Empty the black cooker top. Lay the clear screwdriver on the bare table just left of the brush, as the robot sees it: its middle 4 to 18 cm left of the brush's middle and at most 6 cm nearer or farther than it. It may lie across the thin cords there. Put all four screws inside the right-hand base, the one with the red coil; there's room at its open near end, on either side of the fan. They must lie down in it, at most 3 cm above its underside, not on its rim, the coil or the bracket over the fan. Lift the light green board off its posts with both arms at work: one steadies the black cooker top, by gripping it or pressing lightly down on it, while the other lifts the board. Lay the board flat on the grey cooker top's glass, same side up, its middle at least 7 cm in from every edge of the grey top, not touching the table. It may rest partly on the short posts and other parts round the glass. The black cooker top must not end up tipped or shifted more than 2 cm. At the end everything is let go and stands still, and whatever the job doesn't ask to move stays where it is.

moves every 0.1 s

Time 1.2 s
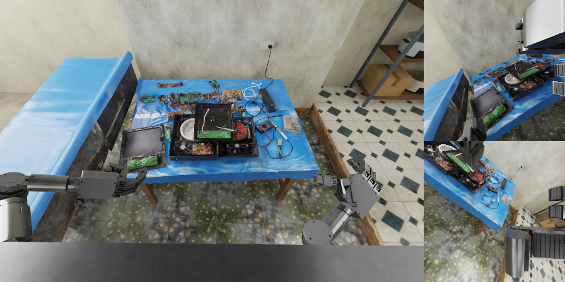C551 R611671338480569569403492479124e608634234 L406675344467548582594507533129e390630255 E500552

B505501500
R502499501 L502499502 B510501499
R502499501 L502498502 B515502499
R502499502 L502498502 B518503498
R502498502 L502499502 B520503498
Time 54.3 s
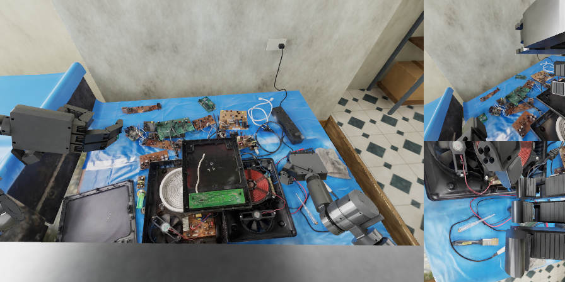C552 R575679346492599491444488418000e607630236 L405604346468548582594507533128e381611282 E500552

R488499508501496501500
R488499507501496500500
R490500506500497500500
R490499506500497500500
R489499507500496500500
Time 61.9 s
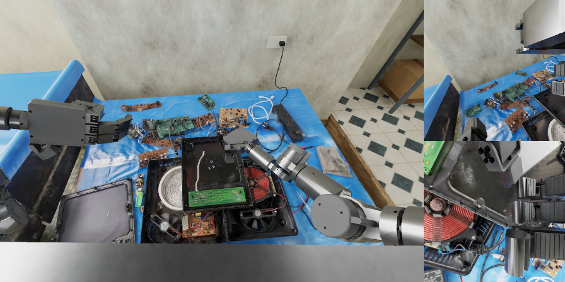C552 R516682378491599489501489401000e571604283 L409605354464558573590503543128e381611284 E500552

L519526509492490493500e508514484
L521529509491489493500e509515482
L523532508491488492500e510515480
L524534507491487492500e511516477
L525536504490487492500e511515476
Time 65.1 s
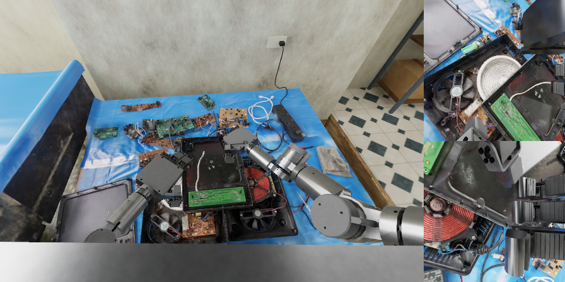C552 R516682378491599489501489401000e571604283 L464659331499600494503506600102e405625221 E500552

R500502500 L511504503500500500465
R500502500 L513505503500500500515
R500502500 L514504503
R500502500 L513505502
R500502500 L513505503
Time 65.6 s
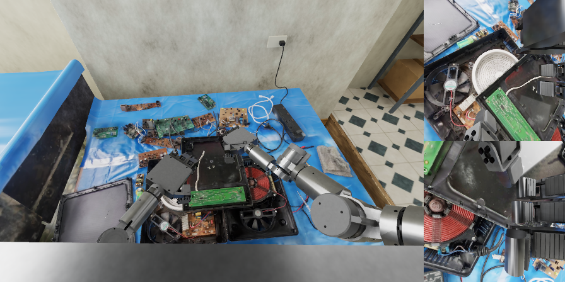C552 R515682377491599489501489401000e571604283 L471661332499600494503506600089e408624224 E500552

R500502500 L513504503
R500502500 L513504503
R500503500 L513505502
R500502500 L513504503
R500502500 L514505503
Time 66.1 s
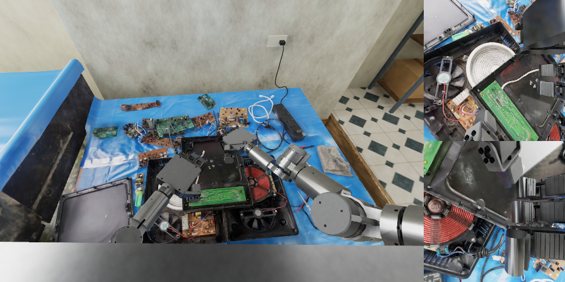C552 R515682377491599489501489401000e571604284 L478662334499600494503506600089e412624227 E500552

R500502500 L513504503
R500503500 L512505503
R500503500 L512507503
R500502500 L512508502
R500502500 L511508502
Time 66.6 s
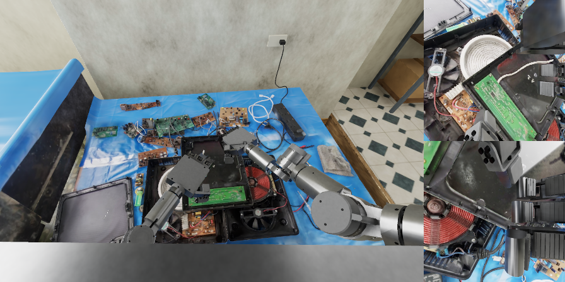C552 R515682377491599489501489401000e571603284 L484665335499600494503506600089e414624232 E500552

R500502500 L511507503
R500502500 L511507503
R500503500 L509509502
R500505500 L507511502
R500505500 L507513502
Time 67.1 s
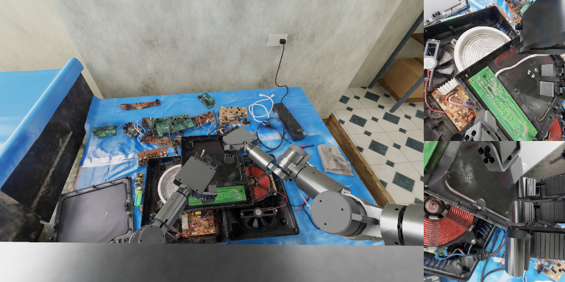C552 R517683373491599489500489401000e571605279 L490670332499600494504506600089e414626234 E500552

R500504500 L507512502
R499506500 L504512502
R500508500 L502513502
R500509500 L502514501
R500508500 L502512501
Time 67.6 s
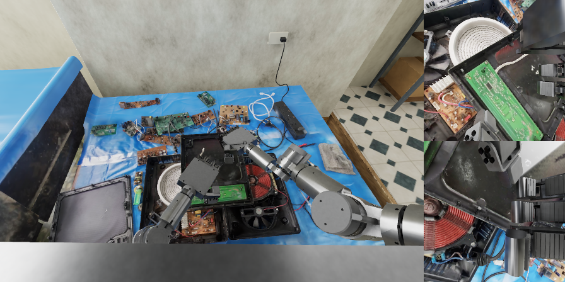C552 R519684372491599489500489401000e573605278 L494674331499600494504506600089e416626237 E500552

R500506500 L502510500
R500506500 L501508501
R500506500 L501508501
R500505500 L501509501
R500505500 L501508500
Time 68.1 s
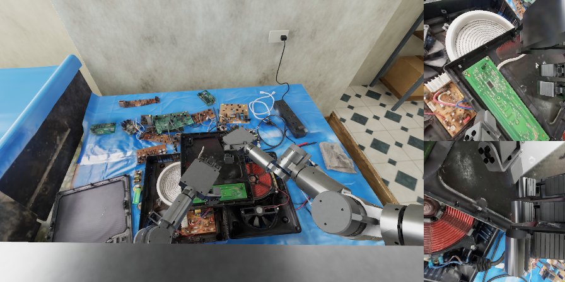C551 R520683377491599489502489401000e576605284 L497675336499600494502506600089e420625241 E500552

R500505500 L501506500
R500504500 L501506501
R500503500 L501506501
R500503500 L500505501
R500504500 L500505500
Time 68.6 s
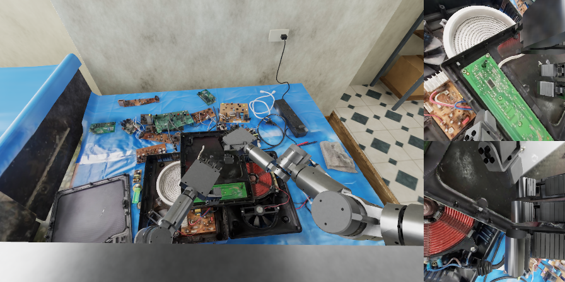C551 R518680374491599489502489401000e574601281 L495673334499600494502506600089e417622240 E500552

R500503501 L500503500
R500503501 L500502500
R500503500
R500504499
R500503500
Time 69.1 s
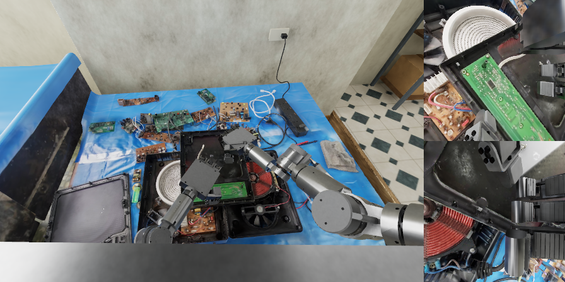C551 R518679374491599489502489401000e574601282 L495672334498600495502505600089e417622239 E500552

R500503500
R500503500
R500503500
R500503500
R499504500e502508499
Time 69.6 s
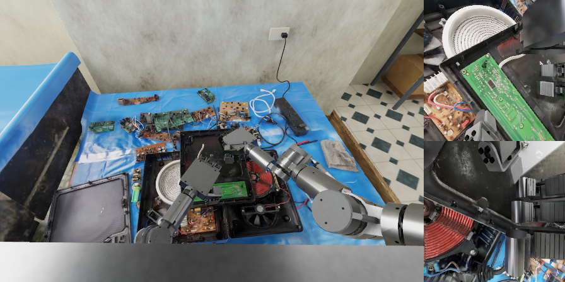C552 R520684374491599489501489401000e577606281 L497676333498600494503506600089e420627239 E500552

R499504500
R500504500
R500503500
R500503500
R500502500
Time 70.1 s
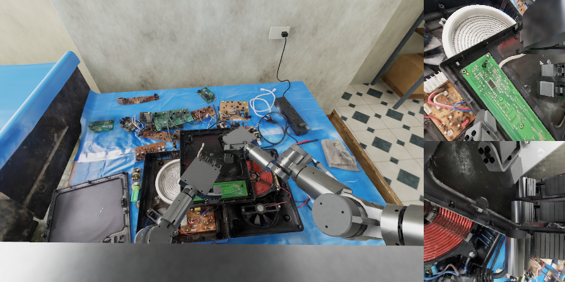C551 R519681377491599489501489401000e576604284 L496672337498600494503506600089e419624241 E500552

hold
hold
hold
hold
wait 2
R500502500
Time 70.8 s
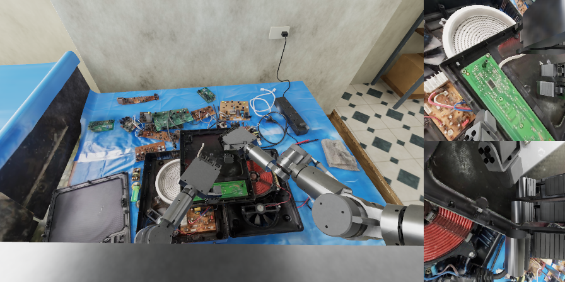C551 R519681377491599489501489401000e576604284 L496671337498600494503506600089e419624241 E500552

R500503499
R500503499
hold
R500502501
R500503501
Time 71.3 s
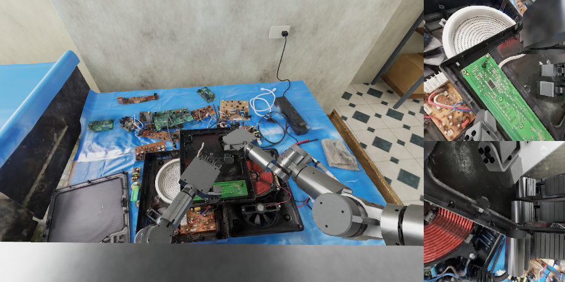C551 R519682377491599489501489401000e576604284 L496671337498600494503506600089e419624240 E500552

R500503500
R500502500
R500502500
R500503500
R499503500
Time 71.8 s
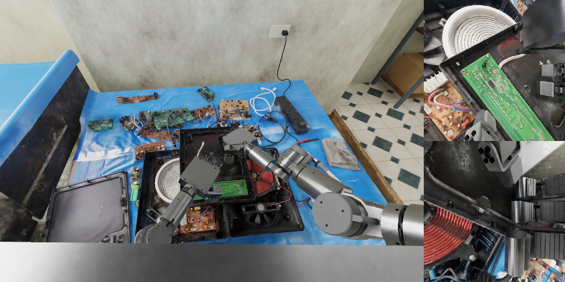C551 R519682377491599489501489401000e576603284 L496670337498600494503506600089e420624239 E500552

R500502500
R500500500
hold
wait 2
R500501500
R500502500
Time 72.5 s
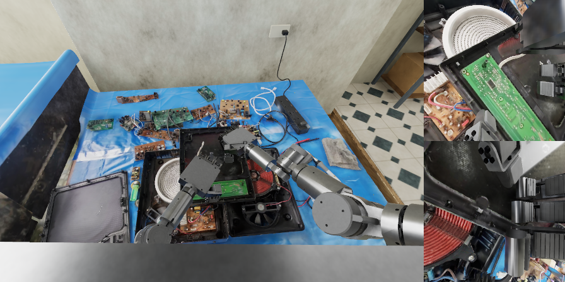C551 R519681377490599489501489401000e576603284 L496669337498600494503506600089e420624239 E500552

R500502500
hold
hold
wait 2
R500502500
R500503500
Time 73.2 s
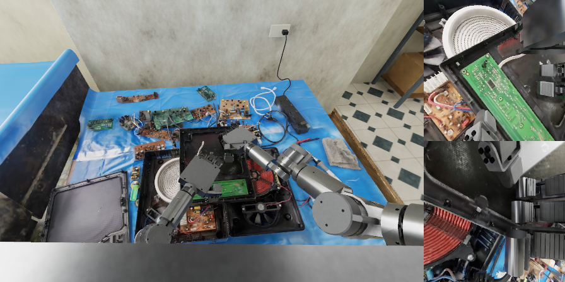C552 R512680373490599490503490401000e571602281 L490667332498600494501506600089e416622233 E500552

R500502500
hold
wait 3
L501502500
L501503500500499500500
L501504500
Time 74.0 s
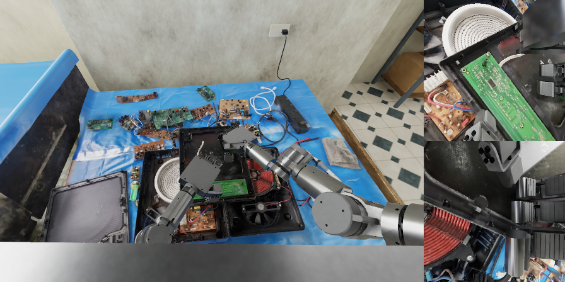C552 R512679374490599490503490401000e571602281 L490668332499600494501506600089e417622233 E500552

L501504500
L501503500
L501502500
L501503500
L500503501
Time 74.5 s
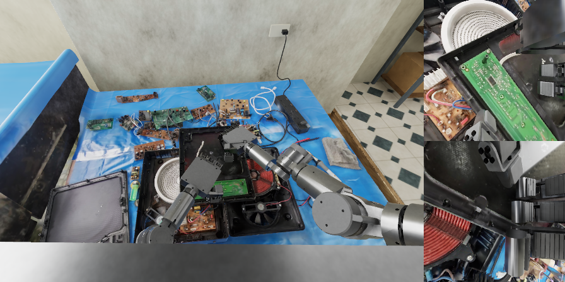C552 R512679374490599490503490401000e571602281 L491669332499600494500506600089e417622234 E500552

L500503501
L500503500
L500502500
L500502500
L500503500
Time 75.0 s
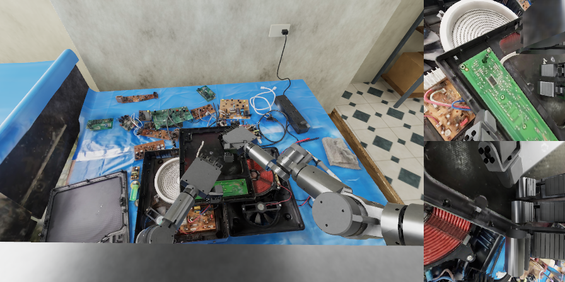C552 R512679374490599490503490401000e571602281 L491670332499600494500506600089e416622235 E500552

L500503500
L500503500
L500502500
hold
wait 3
L500502500
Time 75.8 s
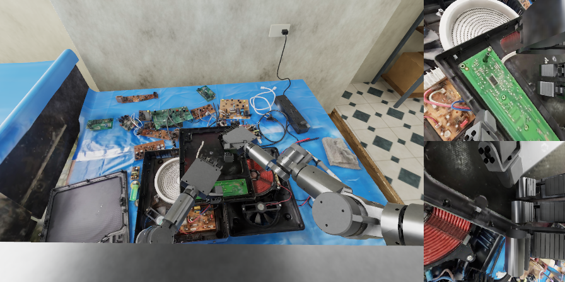C552 R512679374490599490503490401000e571602281 L491671332499600494500506600089e416622235 E500552

L500503500
L500502500
L500502500
L500503500
L500503500
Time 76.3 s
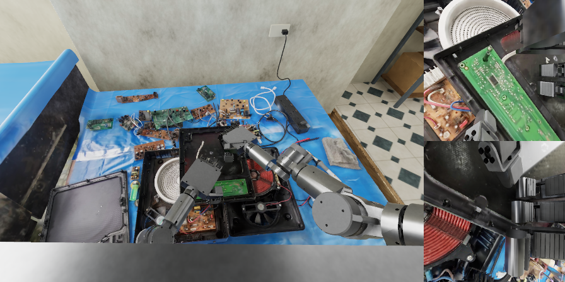C552 R512679374490599490503490401000e571602281 L491672332499600494500506600089e415622236 E500552

L500503500
L500503500
L500503500
L500503500
L500504500
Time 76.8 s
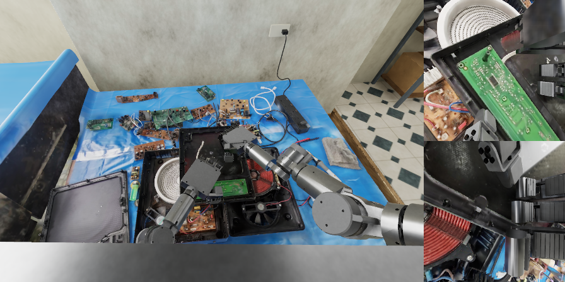C552 R512679374490599490503490401000e571602281 L491672332499600495500505600088e415622237 E500552

L500503500
L499503500
L500503500
L500503500
L500503500
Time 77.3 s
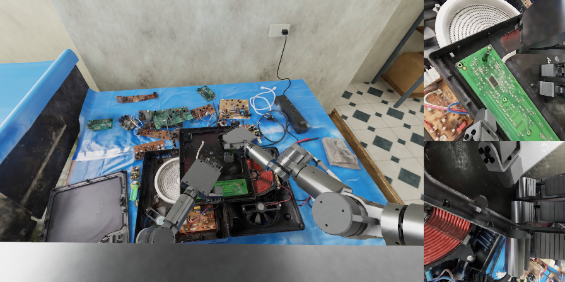C552 R512679374490599490503490401000e571602281 L491673333499600495500505600087e415622238 E500552

L500504500
L500503499
hold
L500502499
L500500500
hold
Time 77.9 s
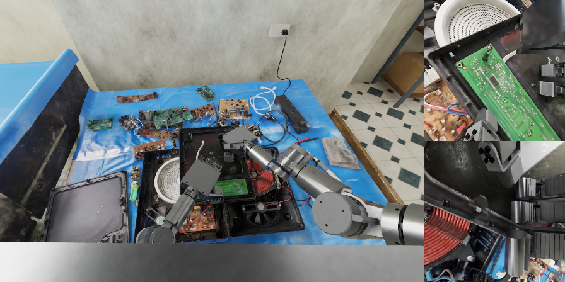C552 R512679374490599490503490401000e571602281 L491673333499600495500505600086e414622238 E500552

hold
hold
hold
L500502500
L500503500
L500502499500500500481
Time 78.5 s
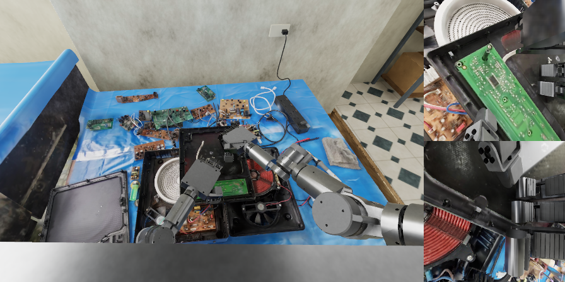C552 R512679374490599490503490401000e571602281 L491674333500600495500505600082e414622238 E500552

L500503498500500500481
L500504498
L500502499
L500502499
L500502499500500501471
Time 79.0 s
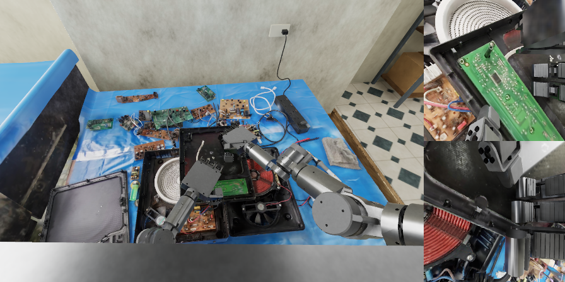C552 R512679374490599490503490401000e571602281 L491674332500600495500505600063e414622238 E500552

L499501500500500501471
hold
hold
hold
L500502500500500500506
L500502500
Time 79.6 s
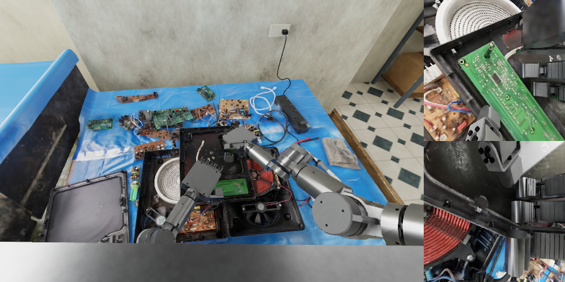C552 R512679374490599490503490401000e571602281 L491674332500600495500505600058e415622238 E500552

hold
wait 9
L500498499
L500495499
L500492499
L500490500
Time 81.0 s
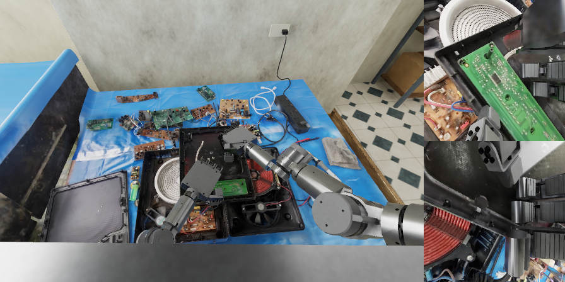C552 R512679374490599490503490401000e571602281 L491673331498600494500506600058e415622236 E500552

L500487500
L500484500
L500482499
L499482499
L495472499
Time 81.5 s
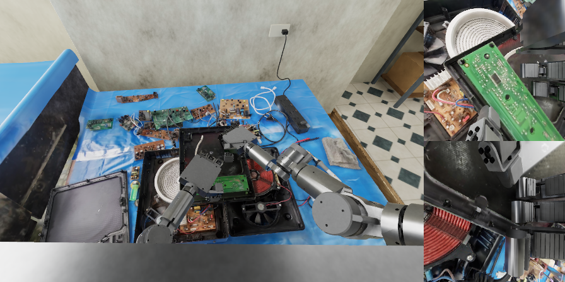C552 R512679374490599490503490401000e571602281 L490663331498600495500505600058e421621228 E500552

L491463499
L490460498
L489461497
L494478498
L498496499
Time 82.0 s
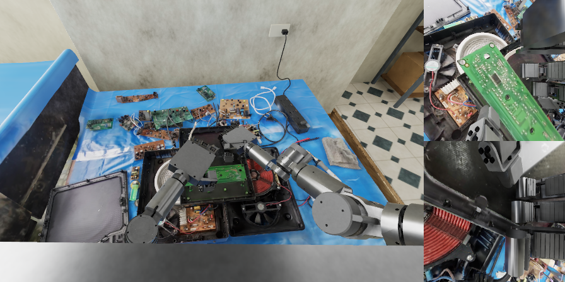C552 R512679374490599490503490401000e571602281 L486646331499600494500506600058e434613216 E500552

hold
hold
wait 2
R500499500 L494500499
R500497500 L488500498
R501496500 L486500498
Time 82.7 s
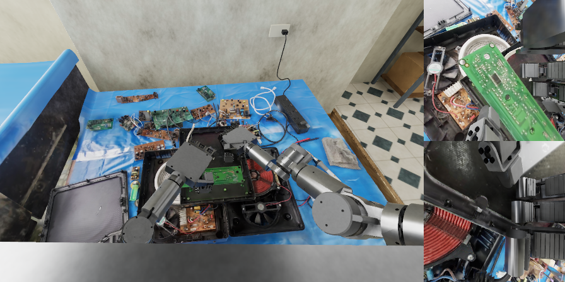C552 R512679373491599489503490401000e571602281 L483647330498600494500506600058e432614215 E500552

R500495500 L487500498
R500495500 L486500498500499500500
R500495500 L486500497
R500494500 L486499498
R500495501 L489499498500499500500
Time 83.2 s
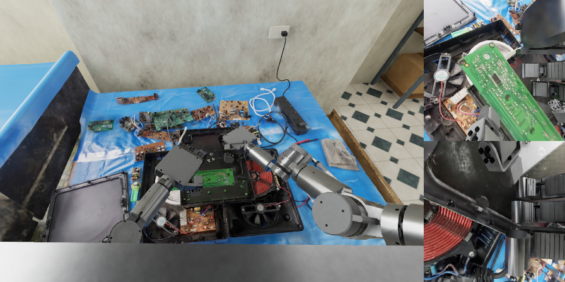C551 R519681377491599489501489401000e576603284 L482651334498600494501506600058e430618219 E500552

R500495501 L489499498
R500495500 L487500498
R500495500 L486500498
R500495500 L486499498500499500500
R500494500 L486499498
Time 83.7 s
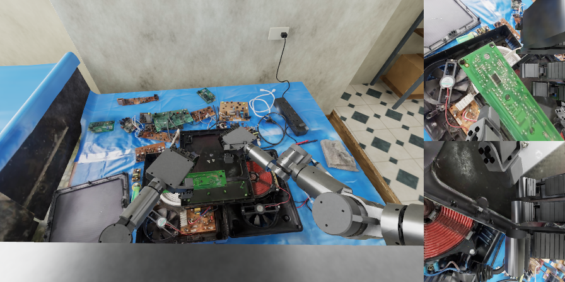C552 R520684374491599489501489401000e577606281 L477655329499600494499506600058e427622214 E500552

R500494500 L486500498
R500495500 L486500498500499500500
R500496500 L489499498
R501495500500500500510 L489499499
R503493500500500500510e519525486 L487499498
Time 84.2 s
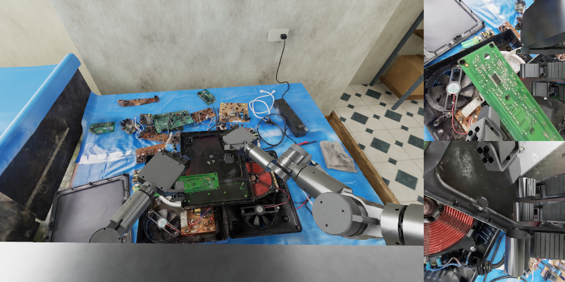C551 R519679375491599489501489401005e576602282 L467653329499600494498506600058e418619213 E500552

R503492499500499501506e525531485 L486499498500499500500e494502494
R497495492e522523489 L486502498
R501497494 L486501498
R504495500 L486500498501499500500
R503495499 L486501497
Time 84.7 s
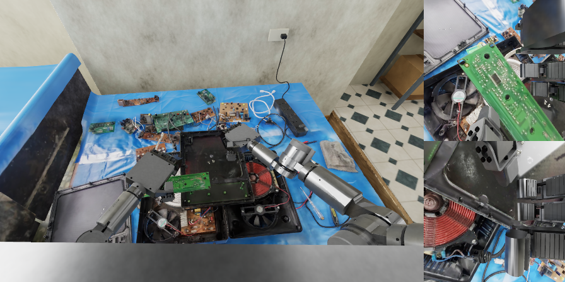C551 R520675374490599489503490401008e586610278 L460652328499600494497505600058e413620211 E500552

R503496499 L489501498e496500496
R504496499501499500500 L489501498e499500496
R504495499 L488500498499499499500
R504495499 L486501498
R504494499 L487501498e486502498
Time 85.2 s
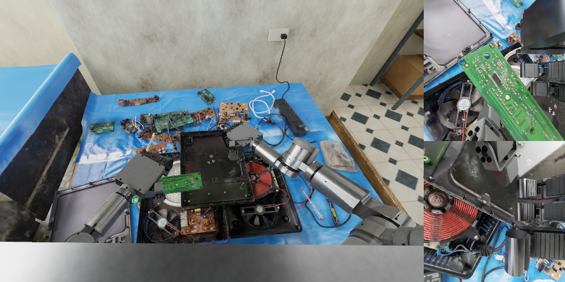C551 R521672374490599490504490401008e592611279 L453652327500600494495506600058e411620209 E500552

R505494499 L486501498500499500500e484502498
R505495499500499501500 L485501498
R504495499 L486501497
R504496499 L489500498
R504496498 L489501498500499500500
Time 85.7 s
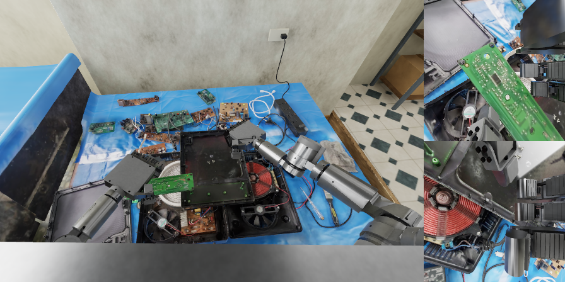C551 R523669373489599490505490401008e598611279 L446652326499600494494506600058e404620208 E500552

R506496497501499500500 L487501498
R506496497 L486501498
R506497496500499501500 L486500498500499500500
R506497496 L486501498
R507497497500499501500 L486501498
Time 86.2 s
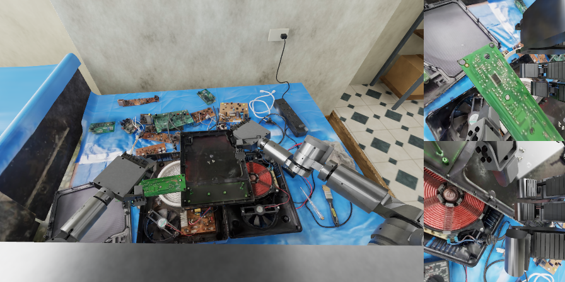C551 R526666371488599491506491401008e604612279 L439652325499600494493506600058e398620207 E500552

R506496497 L486501498
R505497497 L489500498500499500500
R505499496501499501500 L489500498
R507500495 L487501498
R507501494501498501500 L486501498500499500500
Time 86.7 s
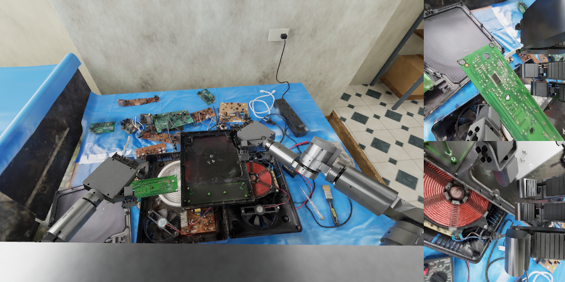C551 R529665369487599492508493401008e609612277 L432653324499600494492506599058e391619206 E500552

R507501495 L486501498
R507500495500499501500 L486501498
R507500494500498501500 L486501498
R507500494 L486501497500499500500
R506500495501499500500 L489500498
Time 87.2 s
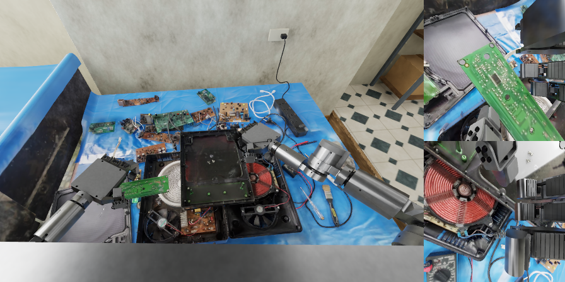C551 R533665366486599492511493401008e614613276 L425653323499600494490506599058e382617205 E500552

R506501495501499501500 L489500498
R507501495 L487501498
R507501494501499501500 L486501498500499500500
R507501494501498501500 L486501498
R507502494 L486501498
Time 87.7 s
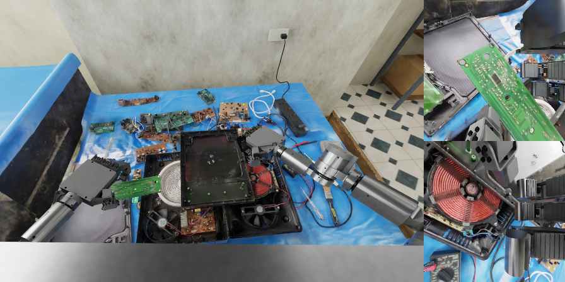C551 R536665363484598493513495401008e618614272 L418652322500600495489505599058e372614206 E500552

R507501494500499501500 L486500498500499500500
R507501494500498501500 L486500498e476489503
R506501496 L489501498
R506501496501499501500 L488501499
R506501494 L487501498500499501500
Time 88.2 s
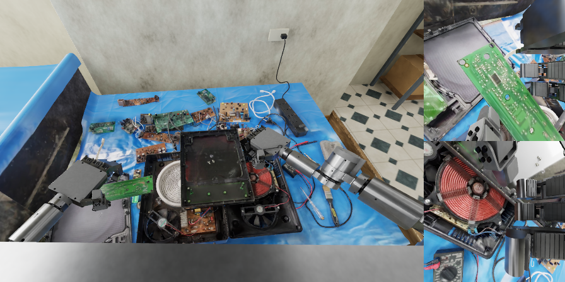C551 R539665361482598493516496401008e621614270 L411652321500600495488505599058e359608208 E500552

R507502494501499501500 L486501498
R507501494 L486501497e472482510
R507501494500498501500 L485500498500499500500e471480512
R507501494 L486501498
R507501494501499501500 L486501498
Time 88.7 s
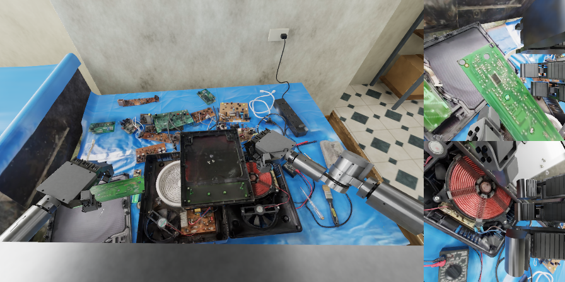C551 R543666358481598494518497402008e625614267 L404652320501600494486506599058e348600212 E500552

R506501495 L488501498
R506501495500499501500 L489502498
R506500495500498501500 L488502498500499500500e490490502
R507501494 L486503498e490489502
R507501494501499501500 L486503498
